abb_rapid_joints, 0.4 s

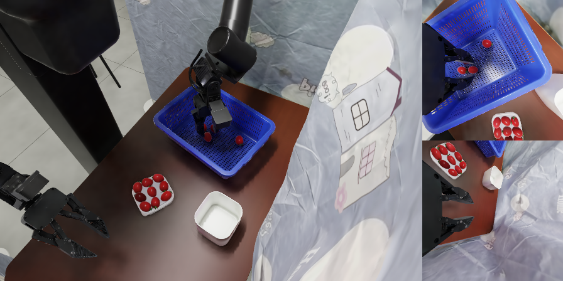R joints 66 -22 -1 -116 -10 -7 -9, 160 -300 184, 78 0 -63, 10 -99 12, 40. L joints -42 47 -94 -105 89 48 44, 183 171 72, 0 0 -100, -67 -75 0, 39. Camera 453 -306 803, -27 50 -82, 88 48 0
T_ROB_R: MoveAbsJ [65.6,-22.3,-0.7,-115.8,-10.1,-7.1,-9.1], vmax, fine, tool0;
T_ROB_R: g_MoveTo 39.7;
T_ROB_L: MoveAbsJ [-41.5,47.1,-94.2,-104.6,89.5,47.7,44.1], vmax, fine, tool0;
T_ROB_L: g_MoveTo 38.6;

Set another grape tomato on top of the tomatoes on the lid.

T_ROB_R: g_MoveTo 39.4;
T_ROB_L: MoveAbsJ [-40.4,42.1,-97.5,-96.1,81.5,46.6,37.2], vmax, fine, tool0;
T_ROB_L: g_MoveTo 26.7;
